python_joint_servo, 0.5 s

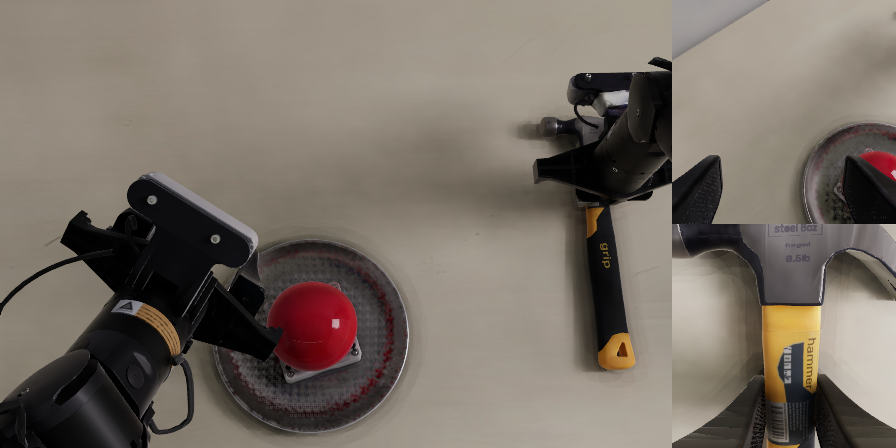R joints -5 127 -84 0 51 3, 419 -290 15, 2 -1 -100, -1 -100 1, 25. L joints -47 76 -55 34 38 -31, 295 97 254, 69 -20 -69, -49 -84 -24, 65. Camera 94 2 877, 32 -1 -95, -2 -100 0
right.servo_j([-0.094, 2.217, -1.471, -0.007, 0.896, 0.051])
right.gripper.move(0.025)
left.servo_j([-0.826, 1.328, -0.956, 0.594, 0.655, -0.550])
left.gripper.move(0.065)

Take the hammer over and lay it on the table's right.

right.servo_j([-0.093, 2.212, -1.471, -0.007, 0.908, 0.053])
right.gripper.move(0.060)
left.gripper.move(0.066)
